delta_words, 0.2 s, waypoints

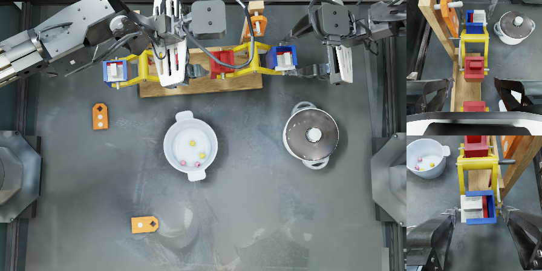R 158 693 234, -77 64 -6, -7 0 100, 58. L -11 646 223, 55 83 5, 8 0 -100, 59. Camera 857, -1 99 12, 100 1 0

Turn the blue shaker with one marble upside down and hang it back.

R right 1 up 1 away 1 tipaway 0 open 1 L right 15 down 26 away 2 tipaway 0 open 1
